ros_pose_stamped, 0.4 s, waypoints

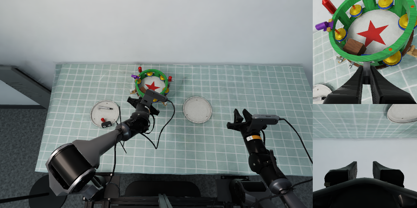R 293 -295 171, 92 0 -39, 0 100 0, 29. L 363 112 116, 69 2 -72, -31 -89 -32, 10. Camera 36 50 851, 39 1 -92, 2 -100 0
right_pose: {position: {x: 0.2927, y: -0.2952, z: 0.1708}, orientation: {x: -0.001, y: 0.833, z: 0.002, w: 0.553}}
right_gripper: {position: 0.0294}
left_pose: {position: {x: 0.3630, y: 0.1120, z: 0.1155}, orientation: {x: -0.904, y: 0.209, z: -0.359, w: 0.096}}
left_gripper: {position: 0.0097}

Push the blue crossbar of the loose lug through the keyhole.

right_pose: {position: {x: 0.2926, y: -0.2950, z: 0.1708}, orientation: {x: -0.002, y: 0.834, z: 0.002, w: 0.552}}
right_gripper: {position: 0.0300}
left_pose: {position: {x: 0.3630, y: 0.1100, z: 0.1155}, orientation: {x: -0.874, y: 0.244, z: -0.368, w: 0.202}}
left_gripper: {position: 0.0000}
